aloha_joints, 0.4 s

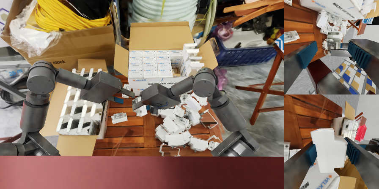R joints 127 -101 52 85 49 -89 48, 287 9 221, -7 69 -72, -7 72 69, 48. L joints -102 -95 125 -122 -36 99 -58, 316 68 265, 6 -70 -71, 7 -71 70, 66. Torso joints 199. Base. Head 0 62. Camera 60 0 782, 47 0 -88, 0 -100 0
[-1.778, -1.655, 2.175, -2.128, -0.620, 1.732, -1.017, 0.89, 2.221, -1.758, 0.901, 1.484, 0.860, -1.545, 0.846, 0.65, 0.199, 0.000, 0.000, 0.000, 0.000, 1.080]

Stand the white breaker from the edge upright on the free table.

[-1.778, -1.655, 2.175, -2.128, -0.620, 1.732, -1.017, 0.89, 2.226, -1.750, 0.869, 1.478, 0.870, -1.501, 0.876, 0.06, 0.199, 0.000, 0.000, 0.000, 0.000, 1.079]
